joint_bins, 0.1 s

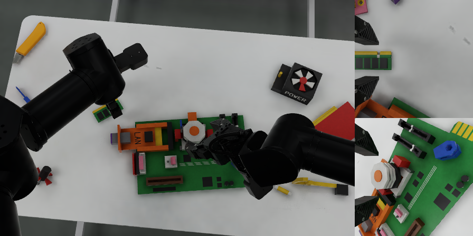R joints -66 -34 94 -101 88 -37 35, 425 6 109, 36 35 -87, -70 71 0, 69. L joints -63 28 -82 -60 25 64 -41, 509 262 41, 0 -1 -100, -80 -61 0, 55. Camera 128 38 1158, 31 3 -95, 10 -99 0

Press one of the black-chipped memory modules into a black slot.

128 128 128 128 128 128 128 174 128 128 128 128 128 128 128 134
